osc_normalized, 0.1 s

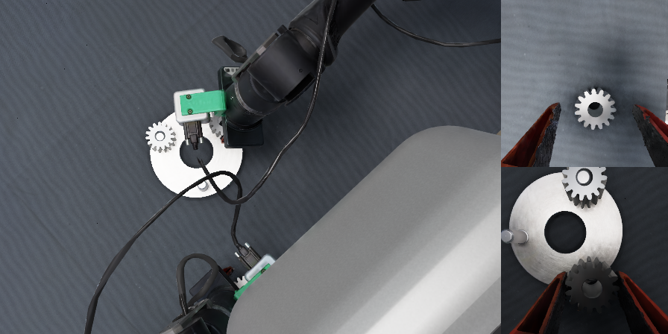R 364 -75 50, 21 27 -94, 78 -62 0, 42. L 175 76 43, 0 -35 -94, -100 3 -1, 65. Camera 198 42 921, 11 -11 -99, -70 -71 0

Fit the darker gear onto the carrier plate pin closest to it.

[0.007, 0.004, -0.012, 0.000, 0.000, 0.000, 1.00, 0.004, -0.002, -0.012, 0.000, 0.000, 0.000, -0.46]
